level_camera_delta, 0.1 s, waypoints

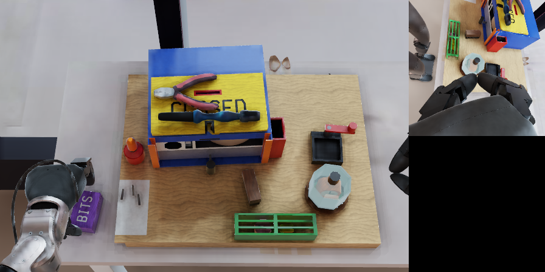R 260 703 290, -62 74 26, 2 -31 95, 0, tips -10 74 122, -9 82 120, -47 34 57. L -209 850 299, 34 94 -4, 14 -1 99, 72, tips 32 35 121, 34 118 127, 51 33 44. Camera 892, -1 89 45, 100 1 0

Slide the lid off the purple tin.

R499500500499501501500t500500500i500500500 L504516498498501500506t500501500i500499500m500500500
